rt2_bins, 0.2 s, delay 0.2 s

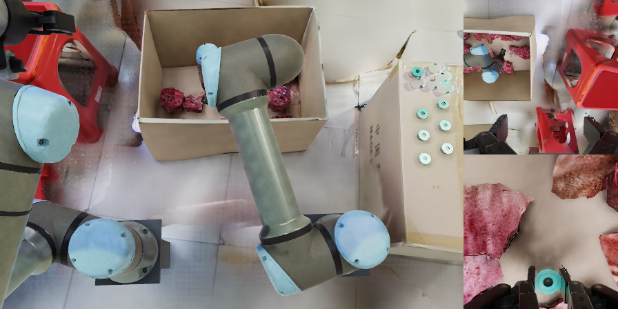R 600 53 37, -1 0 -100, -89 46 1, 30. L 368 322 814, 48 0 -88, 0 100 -1, 87. Camera -47 4 1377, 29 -1 -96, -4 -100 0

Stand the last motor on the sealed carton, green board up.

0 123 111 158 128 128 128 255 128 128 128 128 128 128 0
